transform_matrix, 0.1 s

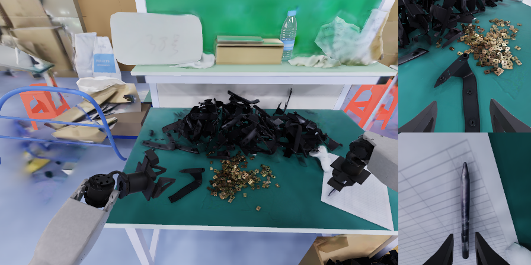R 625 -477 30, 10 -12 -99, 81 58 1, 22. L 583 163 125, 56 -71 -41, -80 -60 -6, 54. Base. Camera 155 61 634, 79 0 -61, 0 -100 0
right matrix: -0.573 0.814 0.097 0.625 0.804 0.581 -0.124 -0.477 -0.158 0.007 -0.987 0.030; gripper: 0.022
left matrix: 0.207 -0.799 0.565 0.583 -0.363 -0.599 -0.714 0.163 0.909 -0.057 -0.414 0.125; gripper: 0.054
base: 0.000 0.000 0.000

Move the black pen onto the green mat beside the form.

right matrix: -0.571 0.815 0.101 0.626 0.805 0.579 -0.125 -0.478 -0.160 0.010 -0.987 0.026; gripper: 0.021
left matrix: 0.208 -0.799 0.564 0.583 -0.363 -0.599 -0.714 0.163 0.908 -0.056 -0.414 0.125; gripper: 0.055
